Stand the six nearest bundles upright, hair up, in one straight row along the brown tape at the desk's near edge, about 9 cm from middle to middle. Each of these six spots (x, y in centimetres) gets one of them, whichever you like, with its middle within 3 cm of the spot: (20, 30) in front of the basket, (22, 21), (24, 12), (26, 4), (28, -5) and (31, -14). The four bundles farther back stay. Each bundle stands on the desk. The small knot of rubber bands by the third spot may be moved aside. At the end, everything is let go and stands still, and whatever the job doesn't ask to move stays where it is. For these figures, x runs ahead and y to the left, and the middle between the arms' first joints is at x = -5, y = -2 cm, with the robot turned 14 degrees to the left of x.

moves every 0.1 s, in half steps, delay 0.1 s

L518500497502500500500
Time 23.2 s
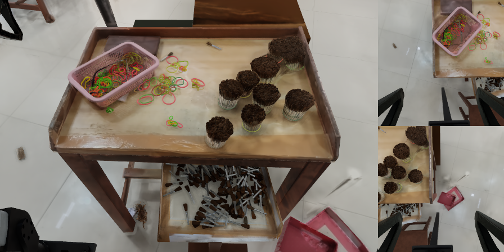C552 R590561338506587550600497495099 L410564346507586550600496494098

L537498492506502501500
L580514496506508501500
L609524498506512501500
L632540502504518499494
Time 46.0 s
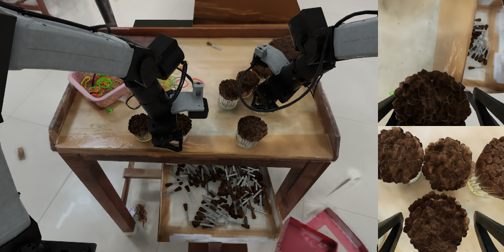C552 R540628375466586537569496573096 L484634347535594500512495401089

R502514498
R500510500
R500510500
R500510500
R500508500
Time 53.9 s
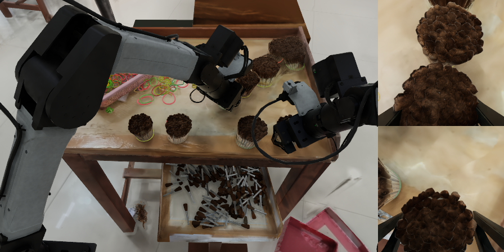C552 R551630347480588544589498545090 L518635377542581541572497431056

R494382525512528502500 L462370500509500491490
R480404552509546503506 L422372492513498490490
R470428579504560501506 L380402480511496490490
R458464612500578502500 L351450464506494497490
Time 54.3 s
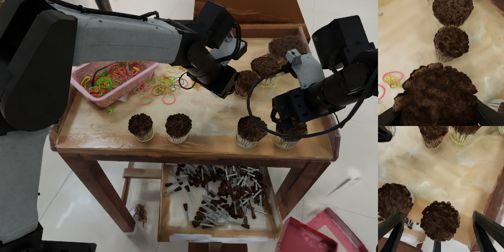C552 R548613353485586549594497535094 L510619375544579543574496432056

R456494624498590502500 L346478457502496500490
R456506634500596502500 L349484450500496500490
R456502636502598502500 L352480448502498498490
R462508625508586501500 L355476449504498497490
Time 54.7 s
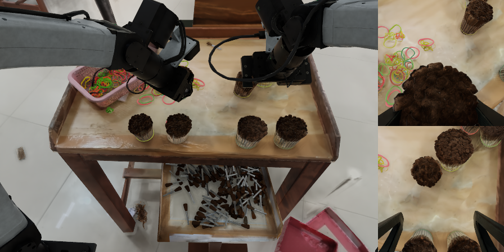C552 R539611370501588548600497503096 L486616369540580545578497437056

R468516610512570502500 L356478447504500497490
R491542560508548499500 L356482447504500499490
R505562521503532495500 L358486445504502499490
R510548500499518496500 L381492449504506497490
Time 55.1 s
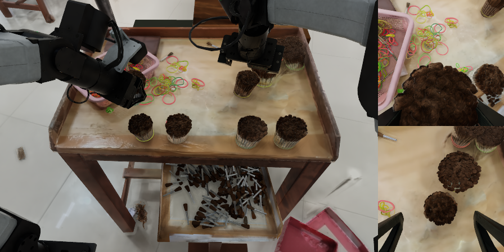C552 R534614388518587545594498467096 L456611360536579549583497444056

R508532497499510496500 L402500452506508497490
R507526493499506494500 L444546464504510497490
R507524493499504494500 L469588472500508498490
R507526491497504492500 L491620479494506499490
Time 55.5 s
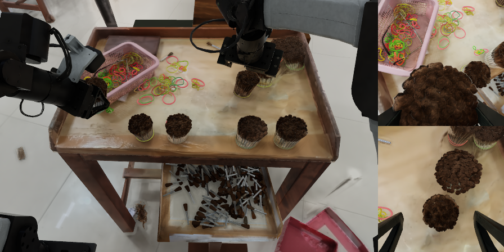C552 R534616389520587546593499462096 L439612355535577553585498447056

R508526489495502493500 L495632483490502500490
R507522491497502494500 L499610482488502500490
R505516493 L499584480490502500490
R502508498 L504550485494504499490
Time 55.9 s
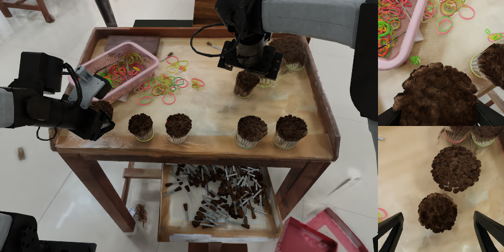C552 R535619388522587544592496461096 L438629353535578552584497446056

L508536487496504499490
L506526487496504499490
L504522487496504499490
L504520487
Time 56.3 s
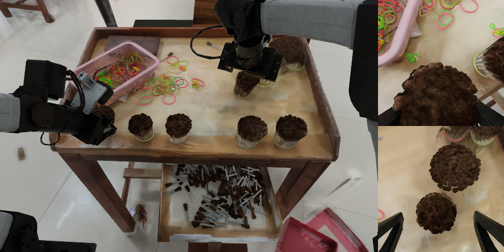C552 R535619388523587544592496461096 L438632353535578551584497446056

L504520487496504499490
L504520487
L504520487
L504516489
L505506495
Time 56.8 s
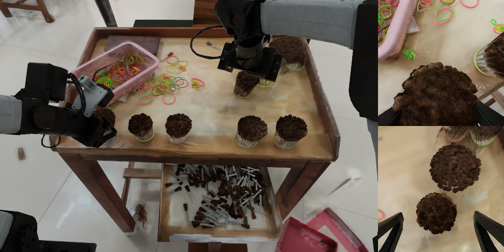C552 R535619388523587544592496461096 L438634352535579550584496446056

L504502497
hold
hold
hold
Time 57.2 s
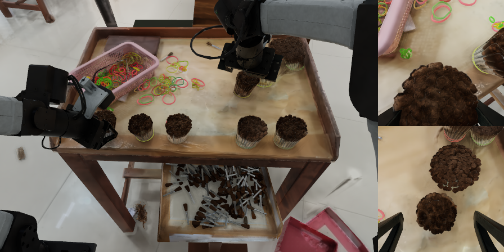C552 R535619388523587544592496461096 L439634352536579549583496445056

hold
R498528500 L500500500500500500533
R496556499 L500500500500500500533
R497570496 L500500500500500500522
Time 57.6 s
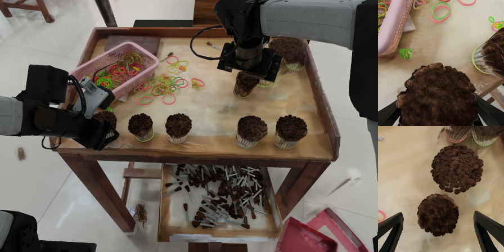C552 R534621389522586546592497461096 L439634352537579549583496445076

R499570496494500499500
R500542498
R500516500
hold
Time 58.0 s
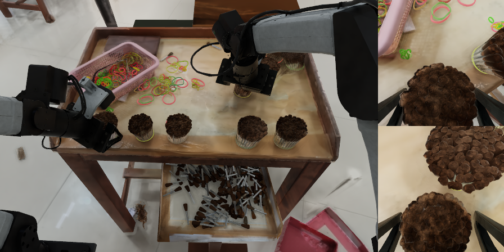C552 R534631388523587544592495461096 L439634352537579549583496445087

R498496502
R498496502
R498496502
R498496502
R498496502
R498496502
R498496502
R498496502
R498496502
R498496502
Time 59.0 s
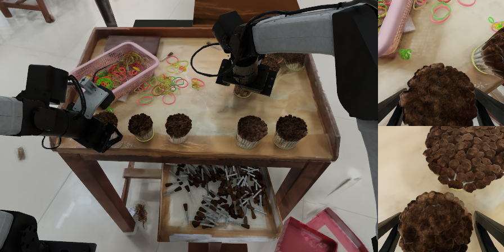C552 R534632388523587544592495461096 L439634352537579549583496445087

R498496502502500500460
R500496502502500500460
R500496502502500500460
R500496502502500500476
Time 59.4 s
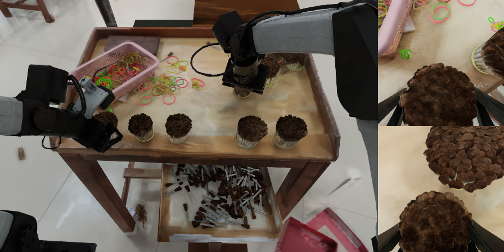C552 R534632388523587544592496461058 L439634352537579549583496445087

R500496502502500500478
R500496502502500500478
R502496500500500500478
R500462502504500499490 L500468512506500501500
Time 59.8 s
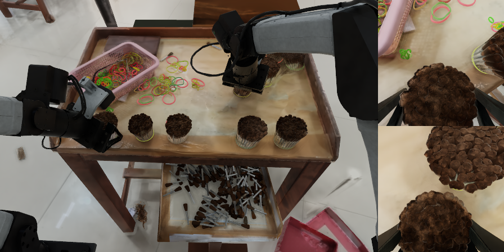C552 R534632388522587544592496461057 L439634352537579549583496445087

R497430505506498501490 L501436522510500500500
R481410483507494503490 L501392522514502500500
R464396463509488505490 L500350528522502499500
R428402428511478506490 L492340511522502499500
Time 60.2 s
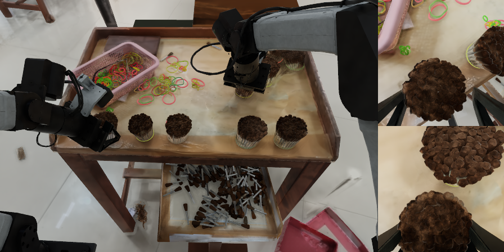C552 R534628385523588542592494462057 L438629349536581546583494444087

R407428395511470504490 L485348494520502497500
R402462373504466501490 L480400489512500498500
R406480371502468502490 L480446489506498497500
R429486379504474501490 L487474496
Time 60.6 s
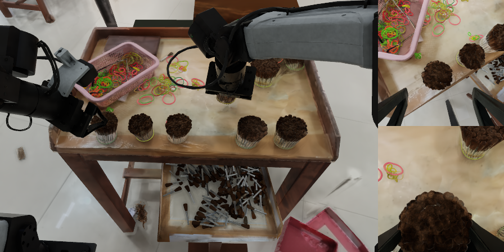C552 R518619369513587548598497479057 L436612346536580548583496444087

R448488386504476501490 L493476505
R474508419506482501490 L498472510508500499500
R491530451506488501490 L500472510508500499500
R506544475504494497490 L500472510508500499500
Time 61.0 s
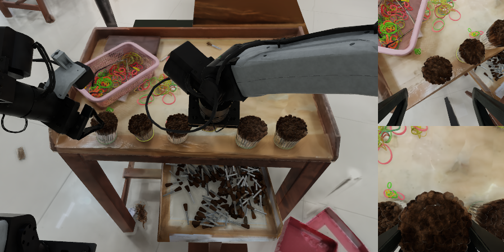C552 R506622351504587549600498495056 L435613344536581546583494444087

R514546486499496494490 L500472512510500498500
R513534494499500494490 L500472512510500498500
R512534496499502492490 L500478510508498499500
R513532494497502492490 L499488506
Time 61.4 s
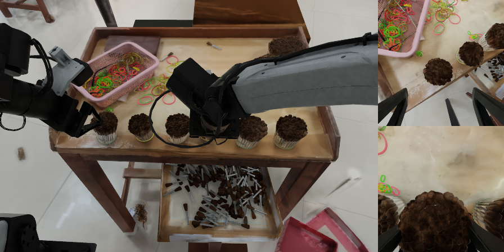C552 R507627350503586550600499496056 L435610345537580548583496444087

R513526494497502492490 L498496502
R512516496499502494490
R510512497
R510514497
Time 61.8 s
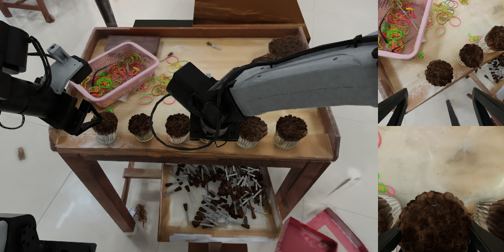C552 R507629349504587549600498495056 L435609345536579549583496444087

R512514496499500494490
R510512497
R506508499
hold
hold
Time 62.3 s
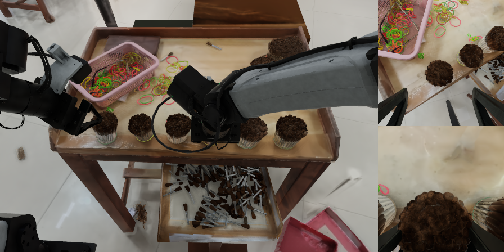C552 R508631349506587549600496495056 L435609346536579549583496444087

hold
hold
R500500500500500500519
R500500500500500500519
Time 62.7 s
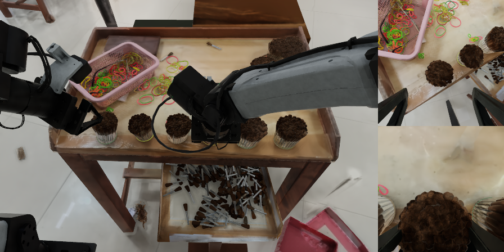C552 R508631349506587549600496495058 L435609346536579550583496445087

R500500500500500500515
hold
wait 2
R493466505503500504500
R484432513507502509500
